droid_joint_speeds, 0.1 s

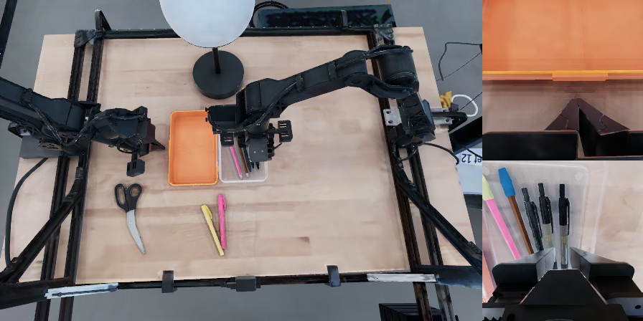R joints 1 128 94 -58 -1 -91, -10 -40 24, -1 -2 -100, 5 -100 2, 18. L joints -7 64 7 7 -4 -5, -15 218 19, 1 -64 -77, -100 -2 0, 0. Camera -306 12 809, 30 -2 -95, -3 -100 1

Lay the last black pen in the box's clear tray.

[0.05, -0.43, -0.02, -0.13, 0.01, 0.13, 0.77, 0.00, 0.00, 0.00, 0.00, 0.00, 0.00, 1.00]
